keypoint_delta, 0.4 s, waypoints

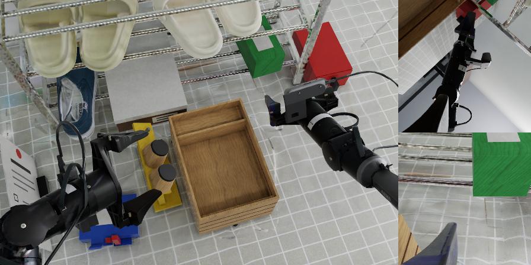R 204 844 510, -29 46 84, 94 0 33, 99. L -87 659 264, 68 42 60, -17 -71 69, 99. Camera 997, 0 90 44, 100 0 0

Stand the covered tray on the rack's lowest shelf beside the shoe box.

R502499498497503498506502501 L500500500499497504501504497
